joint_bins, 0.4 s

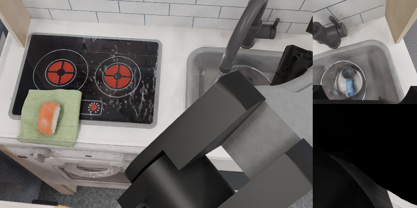R joints -49 132 101 -36 -26 -27, 365 -336 86, 56 3 -83, -23 -95 -19, 50. Camera 84 -128 675, 40 3 -91, 7 -100 0

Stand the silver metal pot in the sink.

127 76 68 145 137 145 173
